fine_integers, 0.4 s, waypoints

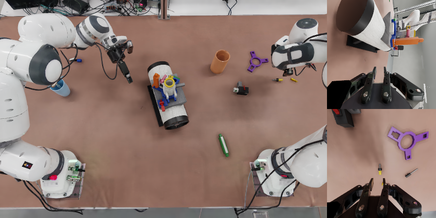R 479 -658 105, -5 -31 -95, 99 -16 0, 32. L 403 187 158, -79 -47 -39, -34 -20 92, 25. Camera -87 14 1038, 35 0 -94, -1 -100 0
47926,-65802,10493,22184,18956,-3554,3164,40275,18714,15826,17689,-10112,-6623,2463

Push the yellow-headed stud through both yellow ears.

47992,-66188,8612,22393,18933,-3355,3126,40277,18703,15810,17692,-10109,-6621,2485
